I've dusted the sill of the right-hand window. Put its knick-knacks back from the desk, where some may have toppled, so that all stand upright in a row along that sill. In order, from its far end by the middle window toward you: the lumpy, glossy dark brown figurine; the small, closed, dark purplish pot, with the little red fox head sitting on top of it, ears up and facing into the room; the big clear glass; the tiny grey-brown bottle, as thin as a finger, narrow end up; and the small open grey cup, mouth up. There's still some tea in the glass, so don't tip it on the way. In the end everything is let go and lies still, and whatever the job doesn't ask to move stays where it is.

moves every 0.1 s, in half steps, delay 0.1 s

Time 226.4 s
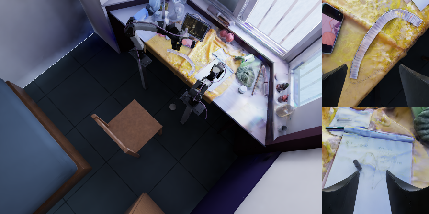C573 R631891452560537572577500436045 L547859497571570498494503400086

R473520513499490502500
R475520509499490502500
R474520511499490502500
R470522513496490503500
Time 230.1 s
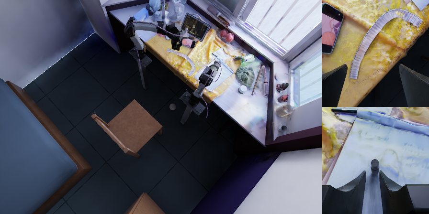C573 R628908464551540577583500445023 L547859497571570498494503400086

R509492505
R506496501501504498477
R504498502500502500477
R502500501500500500489
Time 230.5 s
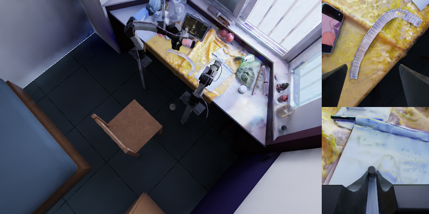C573 R629907465553538576582500443012 L547859497571570498494503400086

R499500502500500500489
R498502499499500502489
R498490499
R497480501
R499450502
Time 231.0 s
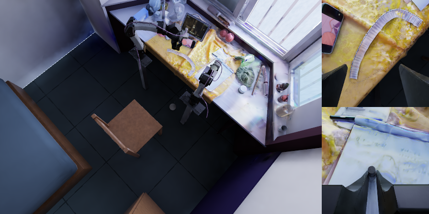C573 R629907465553539576582500443012 L547859497571570498494503400086

R499424502
R502400508510500494490
R505392512511500492490
R502414508507500495490
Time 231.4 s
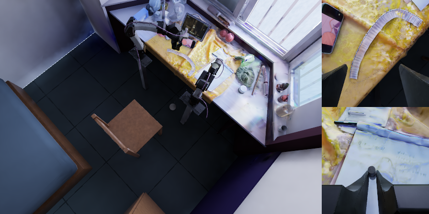C573 R629898464552541575582500443012 L547859497571570498494503400086

R502432505506500497490
R500458504506498497490
R499474502506498497490
R499482502
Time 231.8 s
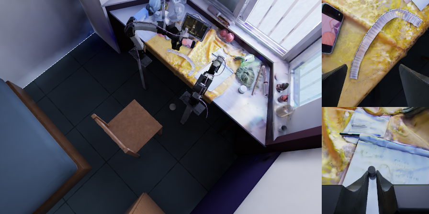C573 R630890465553540575582500443012 L547859497571570498494503400086

R499482502
R499482502
R499482502
R499486502
R500492500
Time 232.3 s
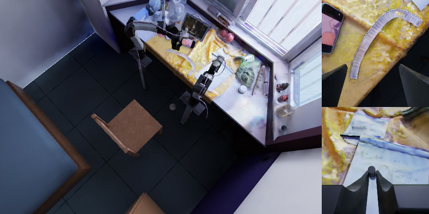C573 R630889465553538576582500443012 L547859497571570498494503400086

hold
hold
hold
hold
hold
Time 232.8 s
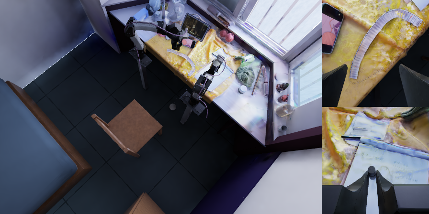C573 R630888465553538576582500443012 L547859497571570498494503400086

hold
hold
R508498489500504500490
R518496476499508502490
R532494454499512502490
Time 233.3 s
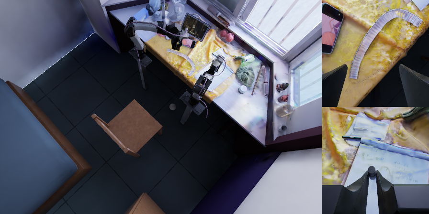C573 R630887465553537576582500443012 L547859497571570498494503400086

R547498434497518501490
R549502426496518503490
R545514422494518503490
R541520420493516505490
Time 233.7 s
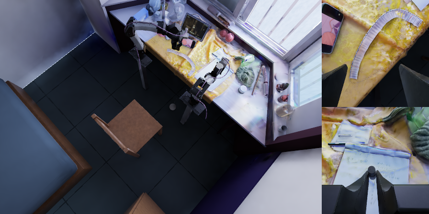C573 R639883457561534571575501434012 L547859497571570498494503400086

R538522421493516505490
R537524422492514507490
R537524422492514507490
R536522424492514507490
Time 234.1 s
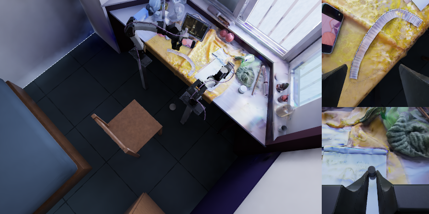C573 R647881444569534564567501426012 L547859497571570498494503400086

R537514427494514503490
R541508429495514504490
R543506430496514503490
R546498432496514503490
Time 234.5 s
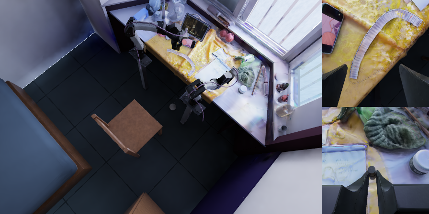C573 R655882431575537555559501419012 L547859497571570498494503400086

R551492435497514501490
R552494437497514501490
R551500435496514503490
R551504435497516505490
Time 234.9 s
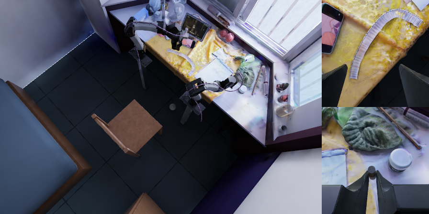C573 R663879420581535547550501413012 L547859497571570498494503400086

R552502433497516505490
R552502433497516505490
R551504430497516505490
R553504431497516505490
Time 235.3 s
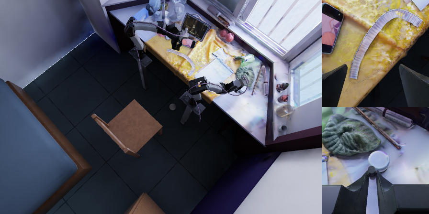C573 R671877408586535538540501408012 L547859497571570498494503400086

R551506430497516505490
R551506430497516505490
R551506430499516506490
R552506428499518506490
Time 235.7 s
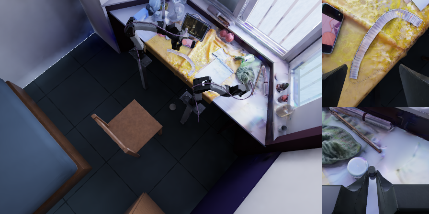C573 R680875397589535529530501405012 L547859497571570498494503400086

R553506427499518506490
R552508428499518506490
R553508427499518506490
R553510424499520506490
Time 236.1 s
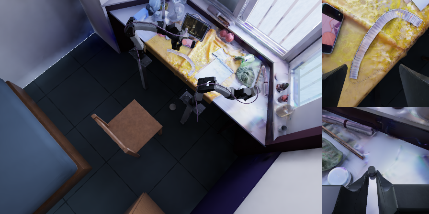C573 R689873386591535520521501402012 L547859497571570498494503400086

R554510422499522506490
R552512421501522507490
R553512419501524507490
R552512417501524507490
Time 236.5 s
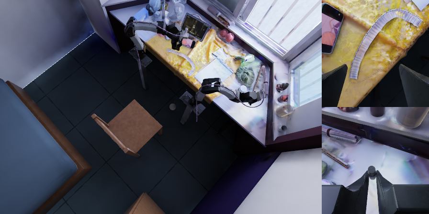C573 R697871375593535512513500401012 L547859497571570498494503400086

R553514415501526507490
R553514415501526507490
R551516414502526508490
R551516414503526506490
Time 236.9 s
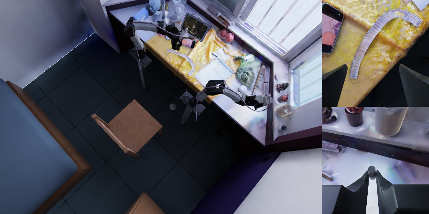C573 R706869364594535502503500400012 L547859497571570498494503400086

R554518413502528505490
R553520415503528506490
R559530420502524508490
R563534425502522508490
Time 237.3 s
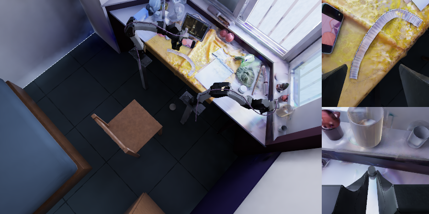C573 R716867353594535493492500400012 L547859497571570498494503400086

R566540429502522508490
R567550439502518508490
R572556446503516506490
R571560452503514506490
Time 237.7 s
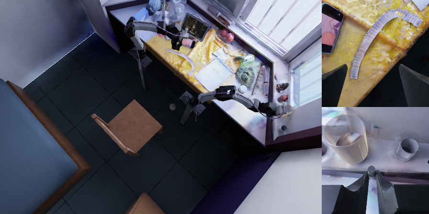C573 R728868345593535487486500401012 L547859497571570498494503400086

R570566458502512508490
R564564466502510508490
R548558474502508508490
R536560479503506506490
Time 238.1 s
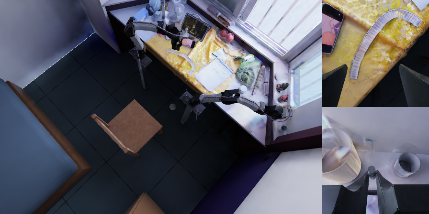C573 R740873340592535484483500401012 L547859497571570498494503400086

R531558485502506505490
R527562487503506506490
R516560488502506508490
R508562489504506509490
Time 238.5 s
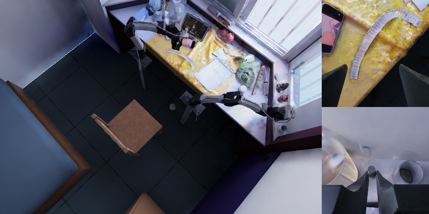C573 R745876338593534484483500401012 L547859497571570498494503400086

R503560490502506508490
R502558492502506508490
R502560492502506508490
R502566492502506508490
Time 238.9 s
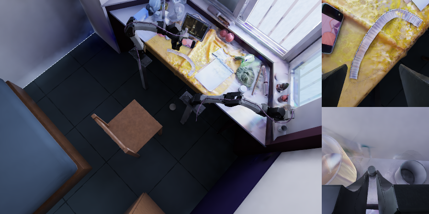C573 R745878338592535484483500402012 L547859497571570498494503400086

R500574491502506508490
R498576492503506511490
R495578493505506512490
R494578494504506514490
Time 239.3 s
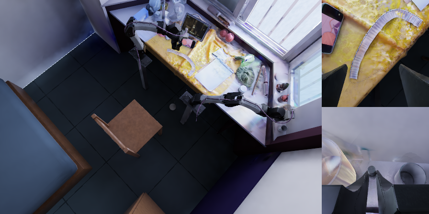C573 R746877338593532483482500402012 L547859497571570498494503400086

R494578494504506514490
R492580493504506514490
R492578493504506514490
R493570496504504514490
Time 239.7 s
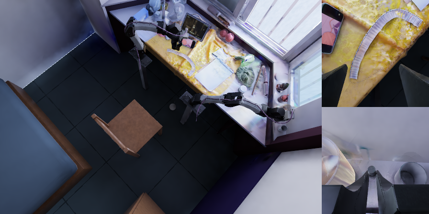C573 R746880337593534483482500402012 L547859497571570498494503400086

R495544497502504508490
R496516498
R496518498
R496516498
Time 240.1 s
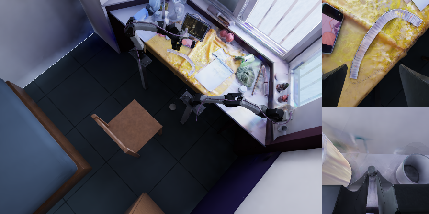C573 R746885337591536482480501402012 L547859497571570498494503400086

R496516498
R496516498
R496516498
R496516498
R496514498
R496514500500500504528
R497514501500500504528
R499508502501498503521
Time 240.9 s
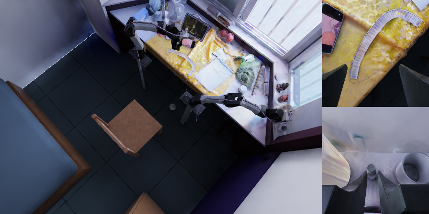C573 R745887337591538481479500402028 L547859497571570498494503400086

R502494501
R502494501
R503494504
R494486506
R485476508
R465460511
R447442514
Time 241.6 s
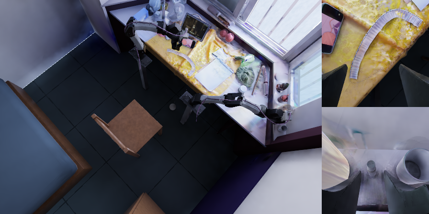C573 R744887337590539481479500402039 L547859497571570498494503400086

R441422513
R440404511499498493500
R441386509499498488500
R442368507497500485500
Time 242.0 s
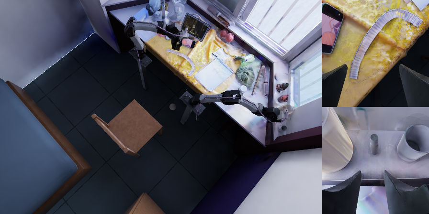C573 R734887340587545482479500402039 L547859497571570498494503400086

R455360503497498480500
R467358503494498477500
R480378498496498478500
R489398499497498480500
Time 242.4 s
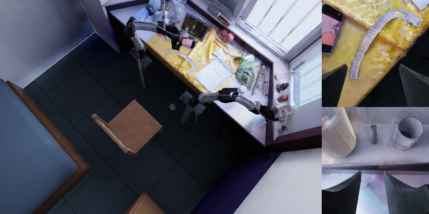C573 R727880341587546481479500402039 L547859497571570498494503400086

R495412497496498482540
R496414500496498482540
R496412498496498482530
R496410498496498482510
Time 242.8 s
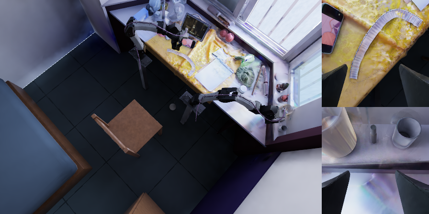C573 R726880341587546481479500402080 L547859497571570498494503400086

R498412499496498482505
R498430499497498485500
R502460501499498490500
R503488499
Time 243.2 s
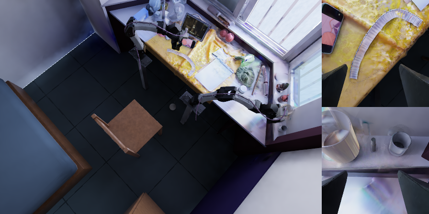C573 R726869341590539481480500402086 L547859497571570498494503400086

R503504499
R503506499
R503506499
R503506499
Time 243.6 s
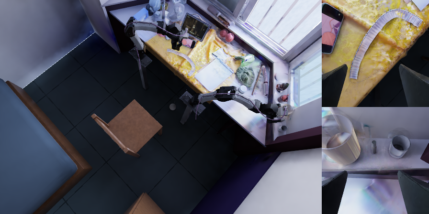C573 R726868341591538482480500402086 L547859497571570498494503400086

R501506498
R501506498
R501506498
R501506498
R503506499
R501506498
R502506501
R502506501
R502506501
R502506501
R502506501
R502506501
R502506501
R502506501
R500504500
hold
